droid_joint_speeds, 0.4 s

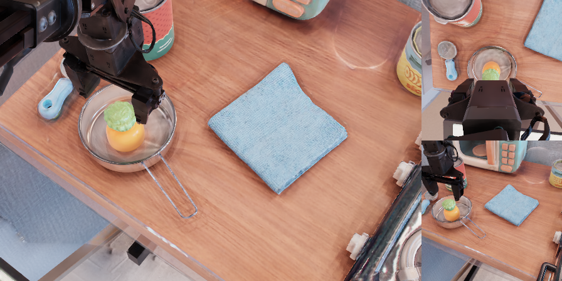R joints 22 3 28 -1 56 14, 254 100 84, 2 1 -100, 11 -99 -1, 56. Camera 38 -155 583, 40 28 -88, 57 -82 0

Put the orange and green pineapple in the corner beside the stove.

[0.01, 0.09, 0.05, 0.00, -0.14, 0.01, 0.00]
